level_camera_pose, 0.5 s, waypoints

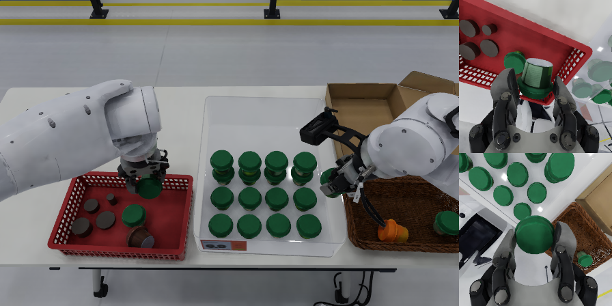R 203 570 330, -22 94 25, 75 0 66, 59. L -194 636 371, -9 99 8, 95 7 29, 54. Camera 773, -1 82 57, 100 2 0
R551642332478594525575500566059 L451659343491599508595507529054

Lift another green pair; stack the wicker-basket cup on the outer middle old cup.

R503644342488594532593500536048 L451645342530595512569470565044
